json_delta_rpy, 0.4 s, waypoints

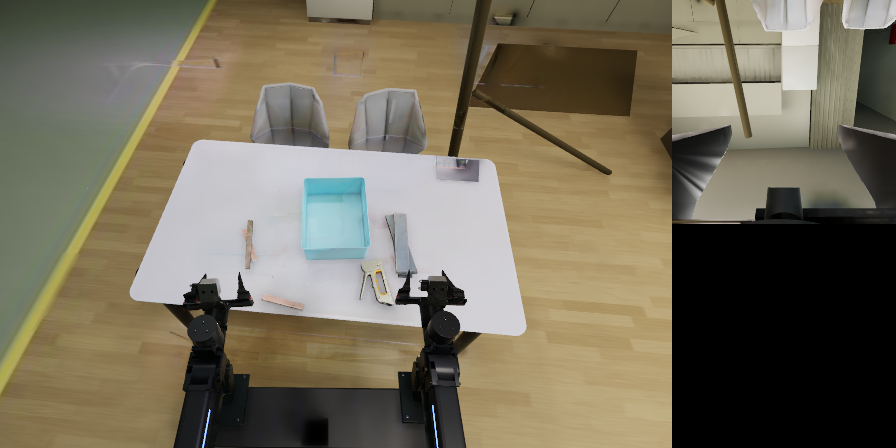R 247 -269 352, 99 -4 -10, 4 100 1, 84. L 246 264 353, 99 5 -11, -5 100 1, 84. Camera -152 -27 1216, 54 -1 -84, -1 -100 0

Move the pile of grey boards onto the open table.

{"right": {"position": {"x": 20.1, "y": -1.6, "z": -20.2}, "rotation": {"roll": -0.4, "pitch": 5.2, "yaw": 0.7}, "grip": 0.94}, "left": {"position": {"x": 5.2, "y": -11.3, "z": -26.0}, "rotation": {"roll": -4.2, "pitch": 5.7, "yaw": 4.4}, "grip": 0.50}}
